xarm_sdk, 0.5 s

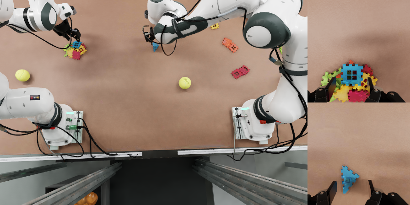R 424 -13 42, -1 -2 -100, 7 -100 2, 61. L 443 470 64, -6 -8 -100, -24 -97 9, 61. Camera -168 23 1052, 22 -1 -97, -3 -100 0
right.set_servo_cartesian([424.4, -12.6, 41.9, 179.0, 0.6, 4.2])
right.set_gripper_position(586)
left.set_servo_cartesian([442.6, 470.5, 63.5, 174.7, 1.9, -14.1])
left.set_gripper_position(583)

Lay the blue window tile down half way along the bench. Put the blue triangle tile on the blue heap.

right.set_servo_cartesian([426.0, -6.2, 13.7, 180.1, -0.1, 3.9])
right.set_gripper_position(589)
left.set_servo_cartesian([440.2, 470.2, 30.7, 176.0, 2.7, -14.1])
left.set_gripper_position(582)
